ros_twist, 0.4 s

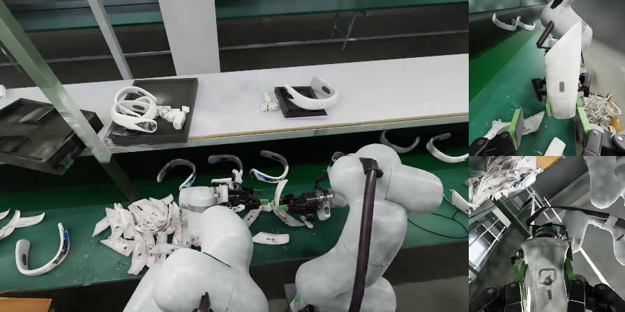R 338 -186 222, -8 100 6, -83 -10 54, 44. L 371 -127 251, 4 -97 -22, -89 -13 43, 68. Camera -81 21 1073, 64 -4 -76, -10 -99 -3

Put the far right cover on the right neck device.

right_twist: {linear: {x: 0.001, y: 0.006, z: 0.003}, angular: {x: 0.04, y: -0.02, z: 0.01}}
right_gripper: {position: 0.004}
left_twist: {linear: {x: -0.002, y: -0.001, z: 0.004}, angular: {x: -0.01, y: 0.00, z: -0.02}}
left_gripper: {position: 0.068}
